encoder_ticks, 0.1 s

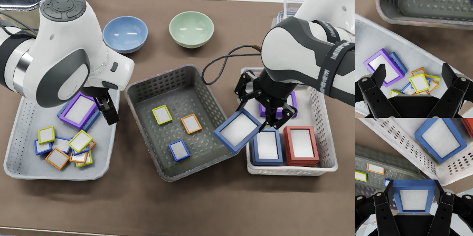R joints 3 -3 19 -127 25 117 53, 419 -135 130, -22 28 -94, -68 -73 -6, 66. L joints -26 -13 -4 -139 1 129 31, 432 212 124, 7 1 -100, -84 -53 -6, 87. Camera 11 -2 858, 48 4 -88, 8 -100 -1
2082,2015,2262,601,2334,3380,2647,66,1755,1901,2008,472,2065,3517,2403,87

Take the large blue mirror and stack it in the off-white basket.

2067,2080,2247,670,2284,3319,2506,51,1787,1839,2037,395,2041,3568,2358,88
